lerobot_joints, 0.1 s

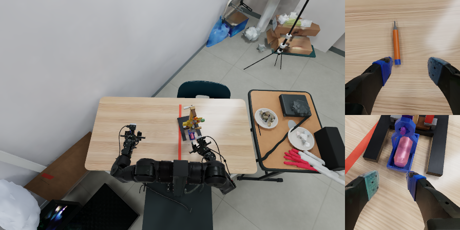R joints -6 27 -26 79 20 9 -5, 294 -107 57, 72 42 -55, 49 -87 -1, 33. L joints -4 -48 22 71 -46 2 18, 339 320 73, 71 5 -70, -2 -100 -8, 44. Camera -160 24 1328, 46 2 -89, 4 -100 0
{"right_j1.pos": -5.8, "right_j2.pos": 27.1, "right_j3.pos": -26.3, "right_j4.pos": 79.2, "right_j5.pos": 19.7, "right_j6.pos": 8.6, "right_j7.pos": -4.6, "right_grip.pos": 35, "left_j1.pos": -3.9, "left_j2.pos": -47.6, "left_j3.pos": 22.0, "left_j4.pos": 71.2, "left_j5.pos": -46.2, "left_j6.pos": 1.9, "left_j7.pos": 18.3, "left_grip.pos": 47}

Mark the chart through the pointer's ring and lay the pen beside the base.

{"right_j1.pos": -5.9, "right_j2.pos": 27.1, "right_j3.pos": -26.3, "right_j4.pos": 79.2, "right_j5.pos": 19.7, "right_j6.pos": 8.6, "right_j7.pos": -4.6, "right_grip.pos": 34, "left_j1.pos": -9.2, "left_j2.pos": -46.5, "left_j3.pos": 21.4, "left_j4.pos": 63.6, "left_j5.pos": -49.7, "left_j6.pos": -1.2, "left_j7.pos": 23.7, "left_grip.pos": 46}
